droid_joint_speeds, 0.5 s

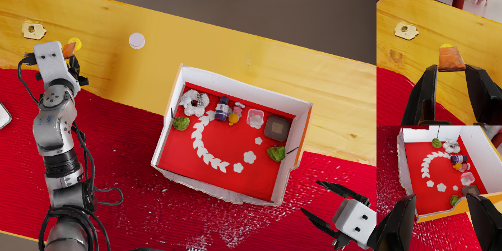R joints 2 -77 -24 -8 46 6 75, 239 -203 197, 32 78 -54, 95 -29 15, 48. L joints -50 27 29 8 -12 66 9, 397 341 99, 74 36 -56, 44 -90 1, 28. Camera 162 3 857, 21 6 -98, 26 -96 0

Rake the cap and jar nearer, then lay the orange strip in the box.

[0.00, 0.00, 0.00, 0.00, 0.00, 0.00, 0.00, 0.41, -0.53, 0.22, -0.13, 1.55, 0.18, -0.98, -0.19, 1.00]
